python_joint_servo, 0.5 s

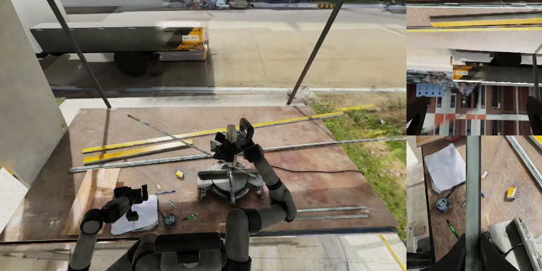R joints -33 51 13 -138 27 79 -89, 406 -123 461, 11 76 -64, 95 -27 -16, 12. L joints 51 70 126 -142 6 -66 -69, 283 260 418, 80 1 -60, -3 100 -3, 89. Camera -119 -39 1187, 68 -3 -73, -6 -100 -1
right.servo_j([-0.574, 0.885, 0.222, -2.414, 0.476, 1.381, -1.548])
right.gripper.move(0.012)
left.servo_j([0.883, 1.218, 2.204, -2.475, 0.096, -1.156, -1.199])
left.gripper.move(0.089)

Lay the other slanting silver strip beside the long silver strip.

right.servo_j([-0.305, 0.980, 0.631, -2.476, 0.679, 1.362, -1.458])
right.gripper.move(0.000)
